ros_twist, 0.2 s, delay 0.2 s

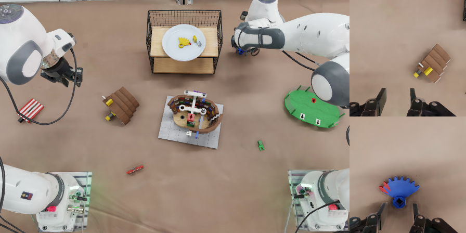R 641 -276 24, 0 -1 -100, -31 -95 1, 42. L 359 415 279, 0 1 -100, 1 -100 -1, 36. Camera -41 28 1065, 32 2 -95, -1 -100 -3

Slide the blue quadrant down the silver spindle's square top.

right_twist: {linear: {x: 0.001, y: -0.003, z: -0.006}, angular: {x: -0.01, y: -0.02, z: 0.00}}
right_gripper: {position: 0.042}
left_twist: {linear: {x: 0.000, y: 0.000, z: 0.000}, angular: {x: 0.00, y: 0.00, z: 0.00}}
left_gripper: {position: 0.036}
